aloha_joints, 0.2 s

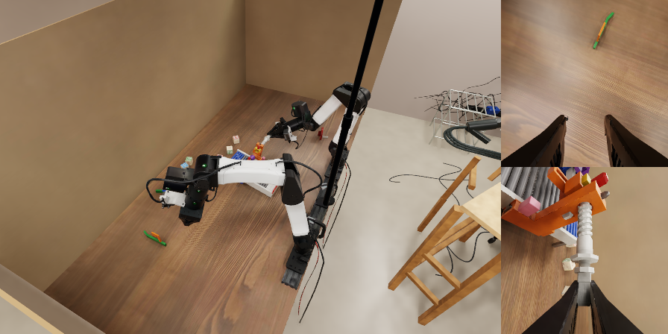R joints -13 84 21 39 -54 -96, 338 -188 141, 71 66 -25, 34 -1 94, 12. L joints 27 104 107 -73 0 3, 363 434 243, 31 14 -94, 41 -91 0, 36. Camera -65 832 1046, 31 -62 -72, -90 -44 0
[0.468, 1.815, 1.867, -1.282, 0.004, 0.051, 0.40, -0.230, 1.460, 0.360, 0.677, -0.935, -1.675, 0.13]

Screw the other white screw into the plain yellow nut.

[0.468, 1.815, 1.867, -1.282, 0.004, 0.051, 0.41, -0.224, 1.470, 0.357, 0.692, -0.928, -1.668, 0.00]
